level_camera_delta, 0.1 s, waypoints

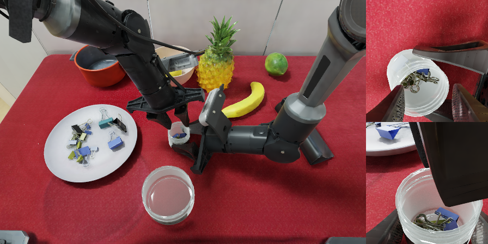R -9 433 268, -84 44 31, 35 1 94, 51. L -17 379 277, 34 94 -2, 94 -34 -11, 37. Camera 458, -1 81 59, 100 1 0

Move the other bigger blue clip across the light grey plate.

R500500500501501500495 L487498499500499501501
